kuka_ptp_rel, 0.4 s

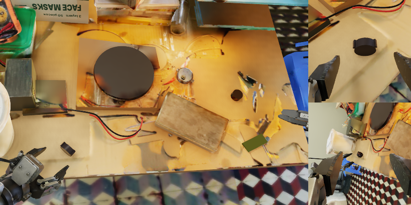R joints -120 5 57 103 114 -31 -39, 401 -234 239, 38 86 -34, 20 -44 -88, 61. L joints 97 -40 -37 -109 -27 15 31, 374 263 53, 58 -51 -64, -66 -75 1, 66. Camera 169 195 847, 39 -21 -90, -9 -98 18

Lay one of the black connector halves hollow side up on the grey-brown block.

R: PTP_REL {A1 -3.27, A2 -6.58, A3 -1.50, A4 -2.95, A5 4.97, A6 2.21, A7 -5.53}
R: GRIP(60.5)
L: PTP_REL {A1 -0.10, A2 0.00, A3 0.04, A4 0.06, A5 0.00, A6 -0.05, A7 0.00}
L: GRIP(65.4)
